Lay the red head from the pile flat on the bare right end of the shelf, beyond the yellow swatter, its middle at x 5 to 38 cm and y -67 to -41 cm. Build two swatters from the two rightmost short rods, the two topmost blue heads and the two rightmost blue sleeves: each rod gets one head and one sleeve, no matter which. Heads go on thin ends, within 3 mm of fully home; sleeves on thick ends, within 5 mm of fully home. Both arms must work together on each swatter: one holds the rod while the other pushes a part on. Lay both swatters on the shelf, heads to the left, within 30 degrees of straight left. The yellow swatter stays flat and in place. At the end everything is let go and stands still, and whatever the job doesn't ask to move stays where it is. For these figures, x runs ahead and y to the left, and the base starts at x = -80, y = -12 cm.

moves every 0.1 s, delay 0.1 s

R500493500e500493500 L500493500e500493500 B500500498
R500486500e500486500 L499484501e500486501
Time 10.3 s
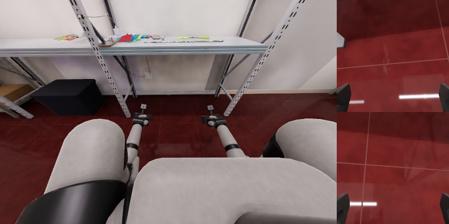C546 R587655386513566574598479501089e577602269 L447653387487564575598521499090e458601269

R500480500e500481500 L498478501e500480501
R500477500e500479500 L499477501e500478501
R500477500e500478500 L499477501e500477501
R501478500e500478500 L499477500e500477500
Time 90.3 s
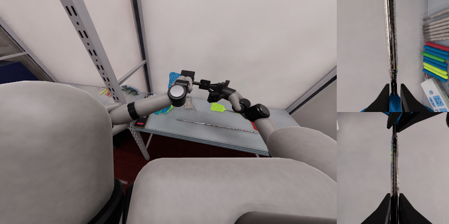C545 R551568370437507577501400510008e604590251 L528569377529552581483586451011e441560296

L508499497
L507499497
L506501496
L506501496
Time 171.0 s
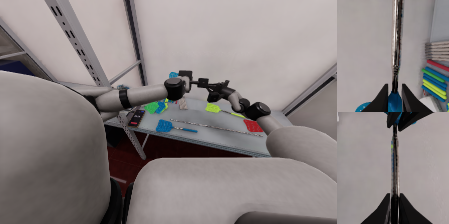C546 R549574369437506577502400510009e608588251 L525574376534549580491586450014e435550296

L504499498
L503499498
L503499498
L502499499
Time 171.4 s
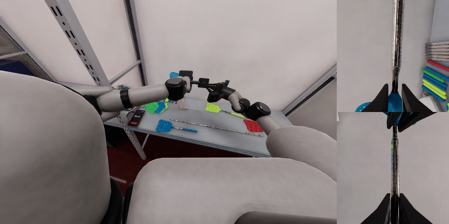C546 R549574369437506577502400510009e608588251 L526574377534550580491586450014e436550297

L502500499
L502499499
hold
L502500499
L502499499
L504499498500501499490
L505500498500502499490
L507500498
L508498498500502499490
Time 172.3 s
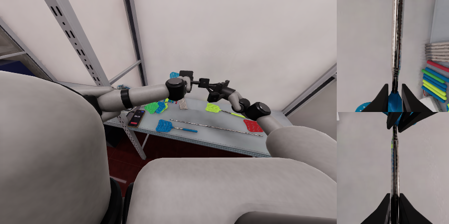C546 R549574369437506578502400510009e608588251 L526575377534550580491586450013e436550297

L509498497500503499490
L511497496500503498490
L511497496500503498490
L510495496500503498490
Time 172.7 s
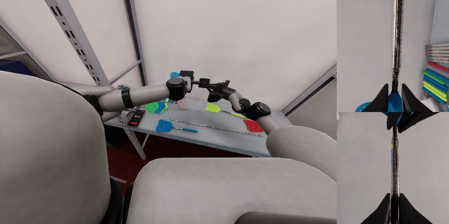C546 R550574370438506578502400510009e608588251 L527575377535549580490586451013e437551297

L509496496500503498490
L509496496500503499490
L509497495
L509496496
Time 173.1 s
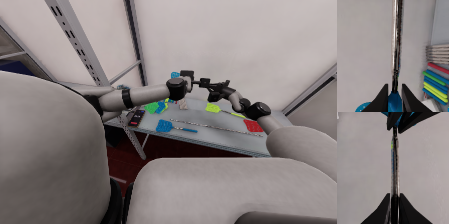C546 R550574370438506578502400509009e608588251 L527574377535549580490586451013e437551297

L508497496
L507497496
L505497497
L505497497
L504497498
L504497498
L504497498
L503497498
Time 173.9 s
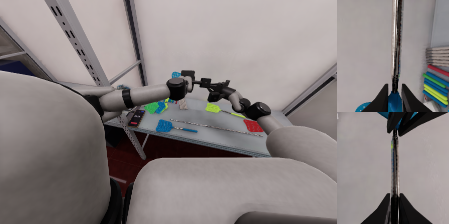C546 R550574370438506578502400509008e608588251 L529574376536549579490586451013e437551297

L503498498
L502498498
L502498499
L502498499
L502498499
L502498499
L501498499
L501498499
L501498499
L501498499
L501498499
L502498499
L502498499
L503498498
L504499498
L505499498
L505499498500501499490
L504499497
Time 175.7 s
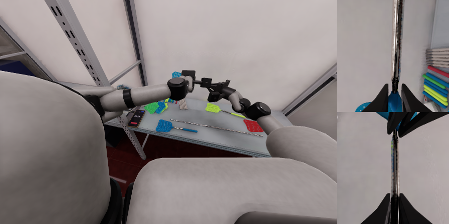C546 R550574370438506578502400509008e608588251 L529574376536549579491586451013e438551298

L504499498
L504499498
L504498498
L504498498
L504498498
L504498498
L504498498
L504498498
L504498498
L504498498
L504498498
L504498498
L504498498
L504498498
L503498498500501499514
L502498498
L501499499500504498506
L487505508499502499500
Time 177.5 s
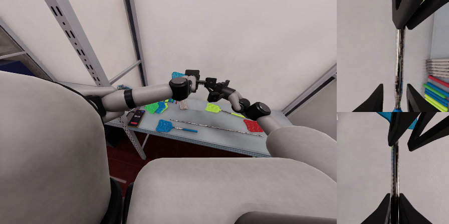C546 R549574369437506578502400509008e608588251 L537571372546547575489587452023e437552297

L483507511498505496500
L486507510498510494500
L487510509497514492500
L488512509496516491500
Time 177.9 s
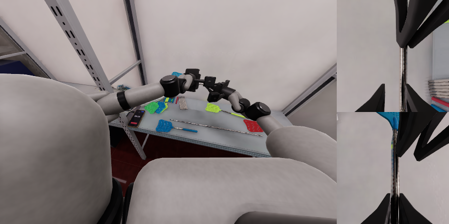C546 R549574369437506578502400509008e608588251 L539570371563543564488587453020e434555295

L486513511496514492500
L488513510496514493500
L490511510496512494500
L491511511496510495500
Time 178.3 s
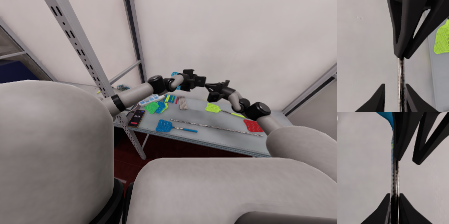C546 R549574369437506578502400509008e608588251 L540571371584534542488588454020e431560292

L493509508497506496500
L491509509497502498500
L490509509
L489508511499497502500
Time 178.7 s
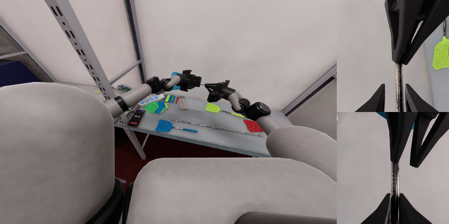C546 R549574369437506578502400509008e608588251 L541571370591529530488588453020e433564293

L488509511499496502500
L487509511498496502500
L487509511498496502500
L487509511499496503500
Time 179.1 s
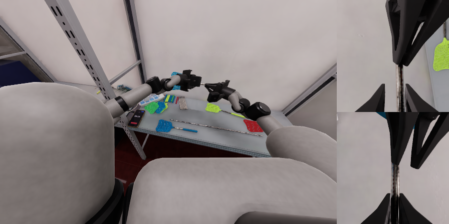C546 R549574369437506578502400509008e608588251 L541571370591529530488587453020e434564293

L491506507499497502500
L493504505
L495503504
L497501502
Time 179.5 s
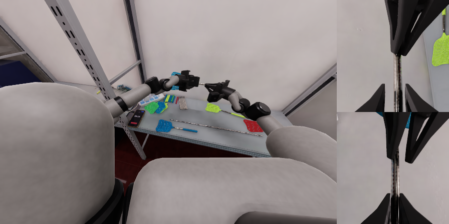C546 R549574369437506578502400509008e608588251 L539573372590530531488587452020e433564293

hold
hold
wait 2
L502499500500502499500
L504500500500503498500
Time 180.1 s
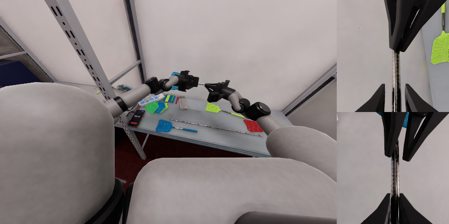C546 R549574369437506578502400509008e608588251 L538573373590530532488587452020e433564293

L506500499499504497500
L509499496499506497500
L506498498500504498481
L505497498500502499481
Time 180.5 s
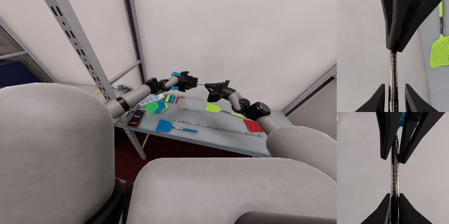C546 R549574369437506578502400509008e608588251 L539574373592529527487587452014e435565294

L504497497500501499493
L504497497500501499493
L504498498500501499493
L503498498
L504497497
L503498498
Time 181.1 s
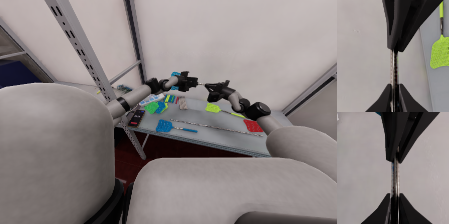C546 R549574369437506578502400509008e608588251 L539574373592529527487587451008e435565294

L501498499
L501498499
hold
R500499500500500500508
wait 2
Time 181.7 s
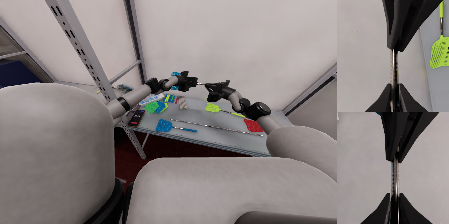C546 R549574369437506578502400510009e608588251 L539574373592528527488586451008e436566294

hold
hold
R501499499500500500514
R502499498500500500511
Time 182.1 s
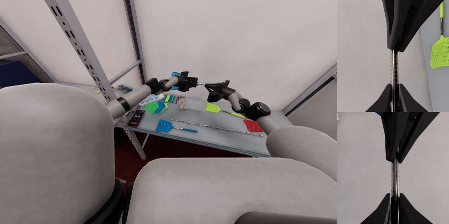C546 R549574369437506578502400510011e608588251 L539574373592528527488587451008e436566294

R507498491500500500516
R511499483500499500510
R517501474499499500507
R522503469
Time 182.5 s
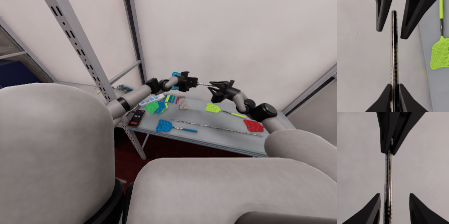C546 R554572365438504578502400507028e608589246 L540574373592528527488587452009e436566294

R522507470496500501500 L500498501
R522511473494502503500 L500498500
R521514484489506507500 L500493500
R519517494485508511500 L500489500
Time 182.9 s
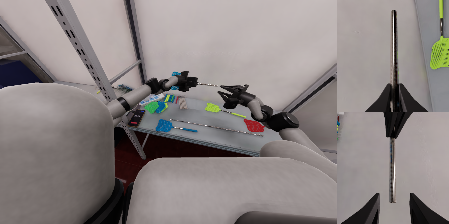C546 R564573355440507580505401512029e606591234 L540574373592528526488587451009e436565294

R519521506481512514500 L499484501
R521521513479514516500 L498479502
R518522514479514517500 L497474503
R516523515479514517500 L497474503
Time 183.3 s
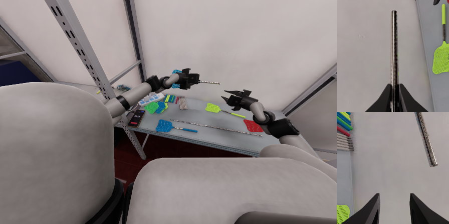C546 R572582358452518586528411535029e603594230 L541569372593527526488586450009e435564295

R515519515479514517500 L498476502
R516517515479514516500 L497475502
R515517515480514516500 L499477500
R514517516480514517500 L501480499501498501493
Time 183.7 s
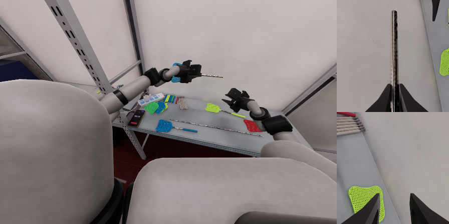C546 R580592364465536587557434550029e602596235 L541560372593527526488586450009e435560296

R508517516483516516500e503497528 L507487495501496501493
R504516517486519515500e499499531 L511492492502495501493
R496516517489523513500 L516498488502495501493
R492514518492526512500 L516500488502493501493
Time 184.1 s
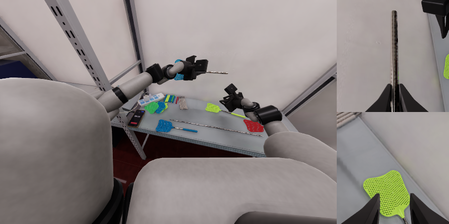C546 R582602369477551583581462545029e600597246 L545556369591528530490586450009e434559296

R487512518494527511500 L517499486502493500493
R489512518494528511500 L519499486502493500493
R487512518494528511500 L519499487502493500493
R485513518494528512500 L521497485503494500493
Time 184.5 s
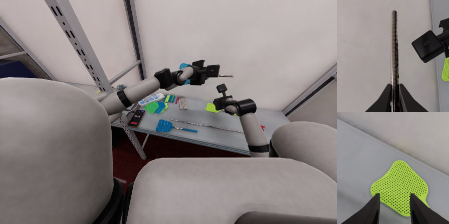C546 R577610375501559581597480514029e584605261 L552558364587528540495586450009e436559296

R483515517493528512500 L519496487503494500493
R482516517493527512500 L517496488502495499493
R481514515494524511505 L512495492502496499493
R483512514494523511505e425477530 L508496495502498500493
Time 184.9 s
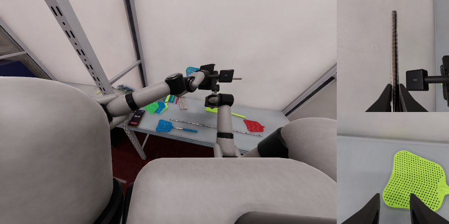C546 R572618382522569570597494476030e555607275 L559559358584528547499587451009e440561298

R490506511496517508500e442476523 L503495498
R488501509499510506500 L501495500
R494499505500504503500 L500495501
L500496501
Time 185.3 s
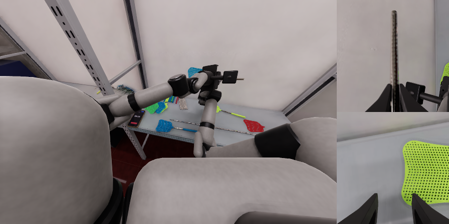C546 R567621386528574561590501457033e535601283 L560559357583528548499587451009e441561298

R502499499 L500496501
R502499500 L500496501
R502499500 L500497501
R502499499 L500498501
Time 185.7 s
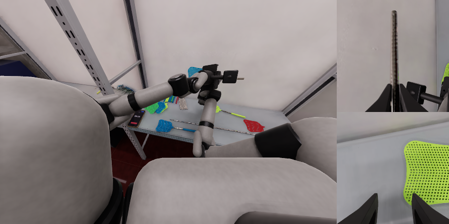C546 R567621386528574561590501457033e534600283 L560559357583527548499588452009e441561298

R501498499
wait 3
B501502506
B502505511
B504508516
B505510518
B506511519
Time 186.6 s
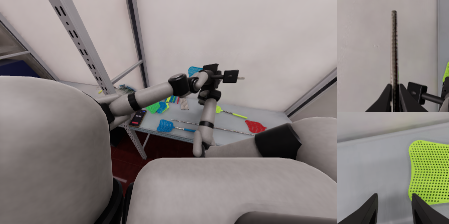C546 R569617387529574560590500456033e536596284 L562554358583527548499588452009e442556299

B507511518
B507511518
B507511518
B507511518
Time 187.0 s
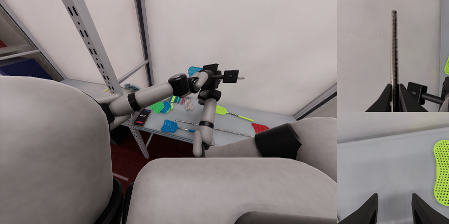C546 R568617386529574560590501457033e535596284 L560554358583527549500588452009e441556298

B507511518
B507511518
B507511518
B507511518
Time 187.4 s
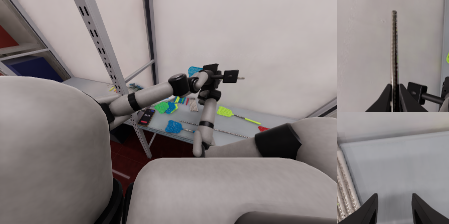C546 R570615386529574560590501456033e536593284 L562552357583527548499588452009e443554299

B507511518
B507511518
B507511518
B507510518
